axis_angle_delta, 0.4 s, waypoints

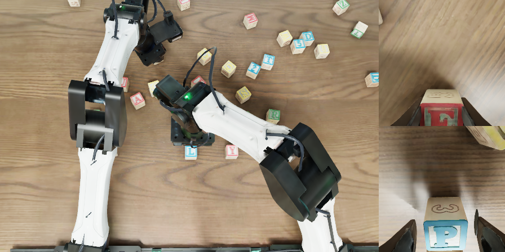R 295 30 28, -1 0 -100, -1 -100 0, 48. L 544 124 24, 18 -29 -94, -86 -51 -1, 29. Camera 35 63 900, 32 -3 -95, -1 -100 3

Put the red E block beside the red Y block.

right position: 1.4 -2.9 5.9; rotation: 0.39 -0.43 0.81 9.3; gripper: 4.9
left position: 0.1 0.0 3.6; rotation: -0.17 -0.99 0.00 2.7; gripper: 1.4
